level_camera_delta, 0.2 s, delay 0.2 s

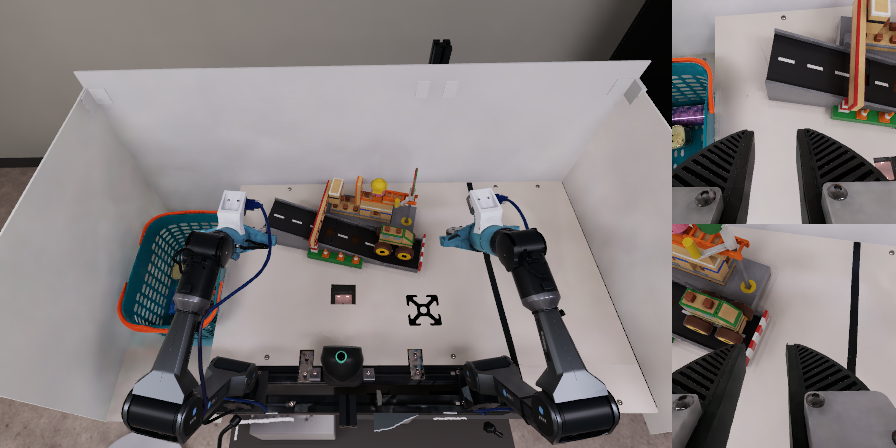R 280 752 480, -10 76 64, 99 0 15, 27. L -217 750 479, 5 77 64, 100 1 -9, 27. Camera 1006, -2 83 56, 100 2 0

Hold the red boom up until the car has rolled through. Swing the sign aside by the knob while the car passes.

done
